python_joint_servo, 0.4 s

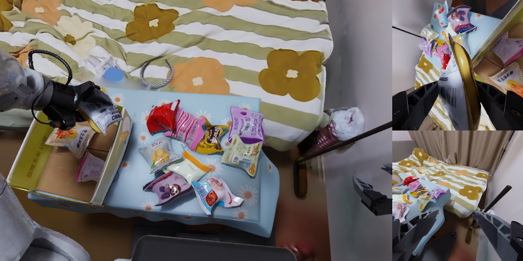R joints -131 -74 149 -122 10 27 71, 259 -399 226, 75 34 -57, 42 -91 0, 79. L joints -51 -76 120 -108 5 -30 40, 368 291 234, 20 -44 -88, -41 78 -48, 59. Camera 91 15 881, 35 3 -94, 9 -100 0
right.servo_j([-2.280, -1.298, 2.604, -2.131, 0.174, 0.474, 1.247])
right.gripper.move(0.079)
left.servo_j([-0.885, -1.324, 2.091, -1.892, 0.095, -0.527, 0.696])
left.gripper.move(0.059)

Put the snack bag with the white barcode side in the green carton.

left.servo_j([-0.639, -1.150, 2.078, -1.832, -0.202, -0.336, 0.597])
left.gripper.move(0.056)
